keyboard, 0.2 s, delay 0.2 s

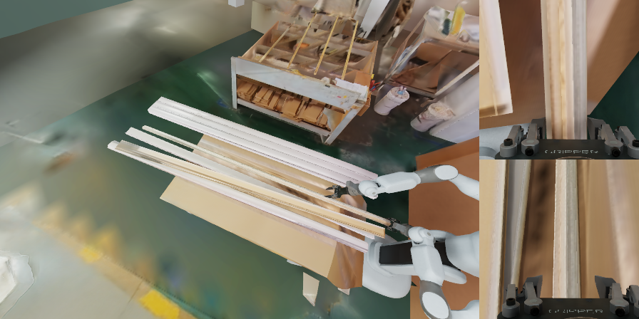R 691 1190 391, -44 88 19, 40 0 92, 60. L 1155 1294 193, 20 89 40, 39 -45 81, 47. Camera 1304, 1 86 50, 100 -1 0

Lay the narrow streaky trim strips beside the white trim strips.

L> z16
